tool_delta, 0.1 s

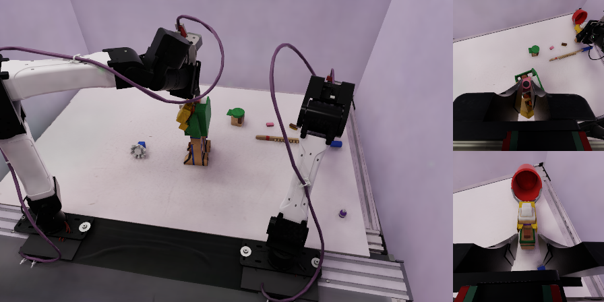R 359 678 837, 42 47 78, 88 -1 -47, 47. L -87 464 700, 39 46 80, 90 -1 -44, 18. Camera 727, 0 71 70, 100 0 0

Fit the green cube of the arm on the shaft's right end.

R503499495500502501506 L497500500500498501488
